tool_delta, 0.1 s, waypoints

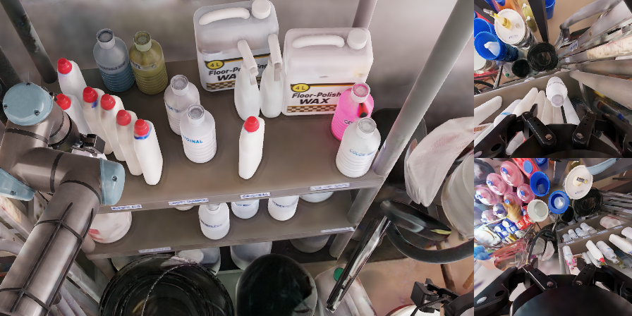R 344 1014 203, 13 87 48, -97 0 26, 88. L -348 1271 565, 3 99 17, -99 0 16, 87. Camera 1546, 0 92 39, 100 0 0

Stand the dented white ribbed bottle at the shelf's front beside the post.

L500499494500500501501
